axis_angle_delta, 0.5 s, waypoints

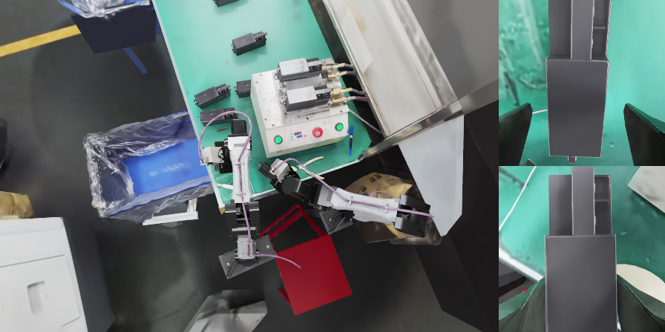R 238 -2 85, 65 34 -68, 46 -89 0, 50. L 382 139 82, 10 40 -91, 98 -22 1, 75. Camera 172 147 1117, 15 -6 -99, -39 -92 0

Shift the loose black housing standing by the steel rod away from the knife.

right position: 0.0 0.0 0.0; gripper: 0.7
left position: -0.3 0.0 -2.9; rotation: 0.07 0.59 -0.81 1.8; gripper: 7.5
